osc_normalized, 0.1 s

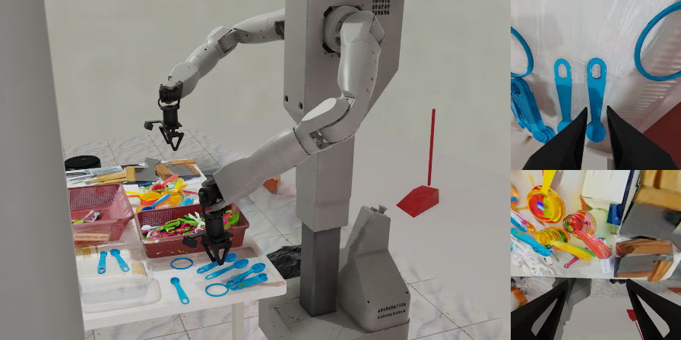R 518 -318 191, 0 0 -100, 0 -100 0, 89. L 556 354 19, -3 9 -100, 26 -96 -10, 30. Base. Head 9 54. Camera 1038 1841 884, -35 -87 -34, -93 38 0

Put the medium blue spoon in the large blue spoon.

[0.000, 0.000, 0.000, 0.000, 0.000, 0.000, -1.00, 0.002, 0.003, -0.001, 0.003, -0.004, 0.002, 0.80, 0.000, 0.000, 0.000, 0.000, 0.000]
